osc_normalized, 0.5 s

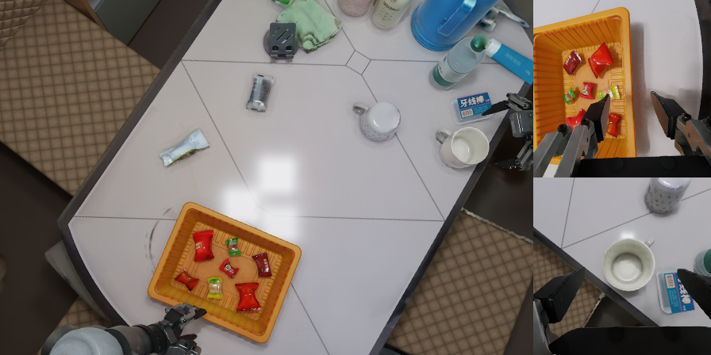R 584 -236 126, -5 46 -89, 100 10 0, 100. L 231 330 109, 6 -39 -92, -91 36 -22, 46. Camera 375 223 1110, 13 -2 -99, 0 -100 2

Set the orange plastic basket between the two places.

[0.000, 0.000, 0.000, 0.000, 0.000, 0.000, -1.00, 0.053, -0.092, -0.296, -0.001, 0.004, -0.002, 0.09]
